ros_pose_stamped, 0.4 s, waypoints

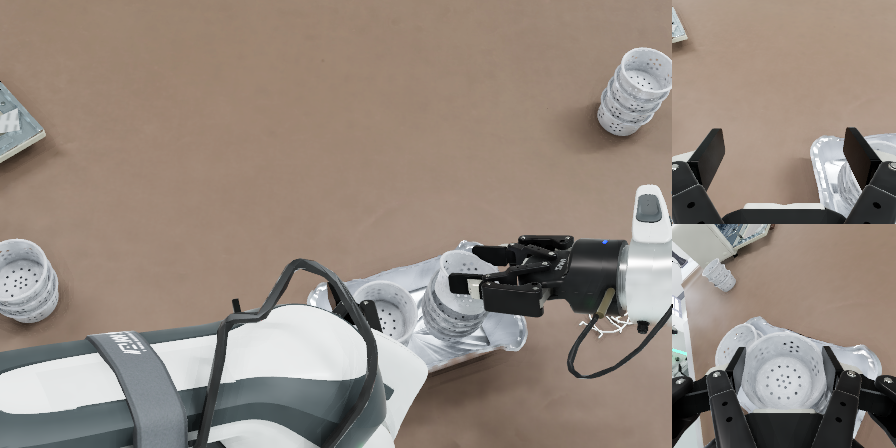R 368 -179 119, 23 84 -49, 72 -49 -49, 70. L 297 13 176, 81 22 -55, 26 -97 -1, 88. Camera 2 -2 867, 48 -4 -88, 4 -100 7
right_pose: {position: {x: 0.3684, y: -0.1785, z: 0.1195}, orientation: {x: -0.811, y: -0.296, z: -0.294, w: 0.410}}
right_gripper: {position: 0.0696}
left_pose: {position: {x: 0.2973, y: 0.0134, z: 0.1764}, orientation: {x: -0.873, y: -0.111, z: -0.470, w: 0.068}}
left_gripper: {position: 0.0876}

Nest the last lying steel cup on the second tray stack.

right_pose: {position: {x: 0.3751, y: -0.1798, z: 0.1105}, orientation: {x: -0.785, y: -0.372, z: -0.327, w: 0.374}}
right_gripper: {position: 0.0295}
left_pose: {position: {x: 0.2975, y: 0.0131, z: 0.1767}, orientation: {x: -0.872, y: -0.110, z: -0.471, w: 0.067}}
left_gripper: {position: 0.0875}
